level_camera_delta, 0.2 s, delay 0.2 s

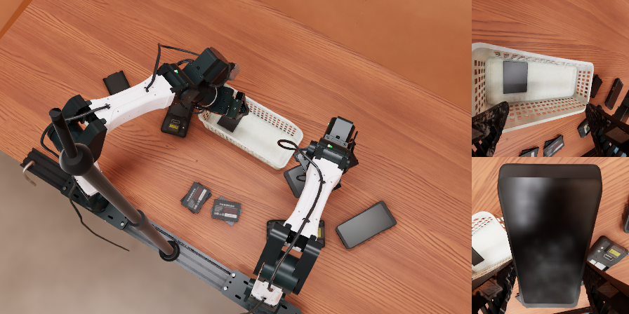R 195 1260 329, -2 99 12, 45 11 -89, 70. L -9 1251 502, 54 84 4, 78 -49 -40, 92. Camera 1394, 0 96 28, 100 0 0

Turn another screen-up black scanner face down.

R468478503537504512479 L489480470489500460501
